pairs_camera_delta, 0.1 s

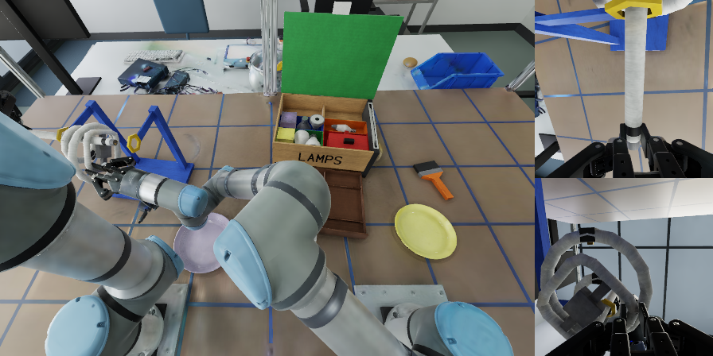R -470 -22 637, -95 -28 13, -31 80 -52, 18. L -674 -127 648, -9 21 97, -13 97 -22, 19. Camera 750, -2 -55 -83

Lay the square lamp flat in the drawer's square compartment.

R: position x=+1 y=-1 z=-2 rotation rx=+0.1 ry=-0.1 rz=+0.1 grip=-18 | L: position x=+0 y=+0 z=+0 rotation rx=-0.1 ry=+0.0 rz=+0.0 grip=-19
